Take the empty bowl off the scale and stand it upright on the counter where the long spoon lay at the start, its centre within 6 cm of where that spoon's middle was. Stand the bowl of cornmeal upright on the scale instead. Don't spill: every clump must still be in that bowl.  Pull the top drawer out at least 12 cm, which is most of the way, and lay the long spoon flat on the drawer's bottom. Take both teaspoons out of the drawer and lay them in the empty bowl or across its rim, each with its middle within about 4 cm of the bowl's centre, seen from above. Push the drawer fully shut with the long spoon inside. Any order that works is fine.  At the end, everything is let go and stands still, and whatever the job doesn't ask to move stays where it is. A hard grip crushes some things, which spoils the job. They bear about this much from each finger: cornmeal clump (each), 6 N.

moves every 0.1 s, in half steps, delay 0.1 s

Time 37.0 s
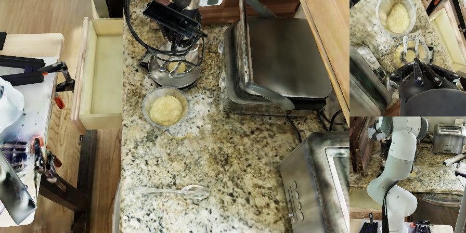C562 R502668392485598488414493550005e418546349

R500480500500500500514
R501460498
R493446466501510498500
R485448435501520498500
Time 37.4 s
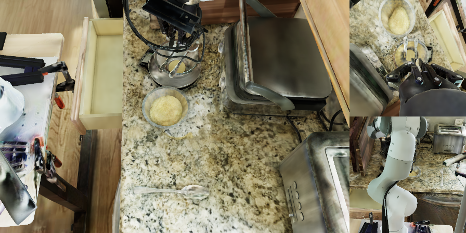C562 R502660387486598489417495555020e412543350

R480470397501528498500
R480486391501530496500
R483502383499534496514
R485504384499536496514
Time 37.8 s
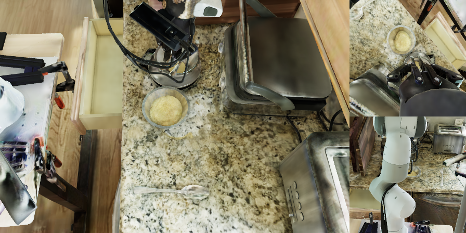C562 R499657366486599491430497572023e404538349

R490508388499538496524
R493510385499538496515
R496514383499538496527
R501516386501540498518
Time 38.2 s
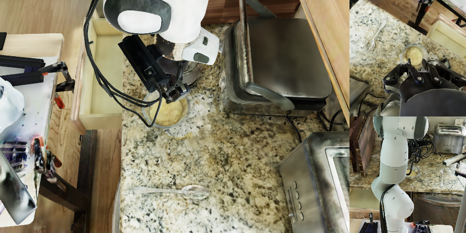C562 R497658341487599494455499589050e400537346

R505518387501540498524
R509522386501538498514
R513524383499536497513
R516526387498536499500
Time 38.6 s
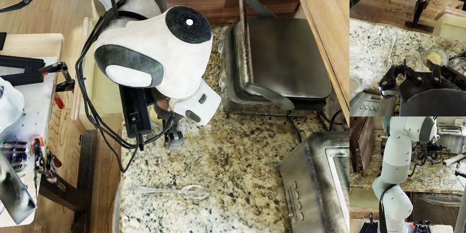C562 R498663313487599499487500599074e404540336

R520532388500532500500e537532452
R518536392500530500500e539536452
R515538424500522500500
R511536451500514500500
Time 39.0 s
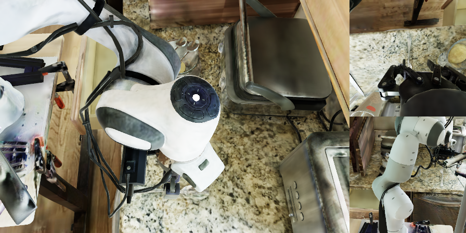C562 R500670294487599501507500600074e409546328

R508522479
R505506493
hold
hold
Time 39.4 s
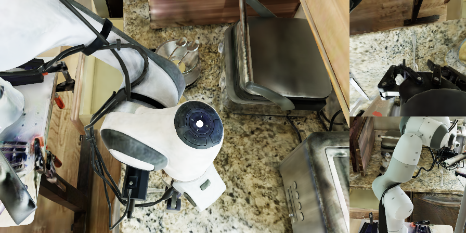C562 R501672292488599501508500600074e411548326

hold
hold
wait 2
R500514500500498500483
R502528501500498500483
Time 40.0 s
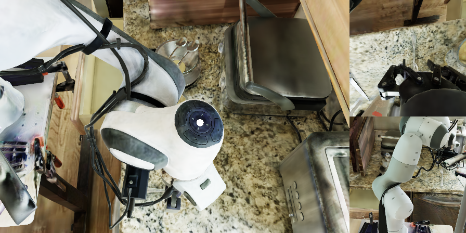C562 R501674292487599501508500600066e412549325

R506546502500498500469
R506554500498500499479
R504552499498500499466
R503548499500500500474
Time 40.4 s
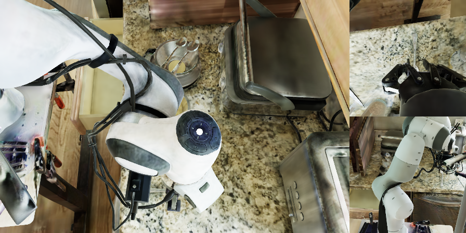C562 R501684293487599501507500600034e415552322

R503534499500500500484
R505524498498500499494
R504510499
R503504499
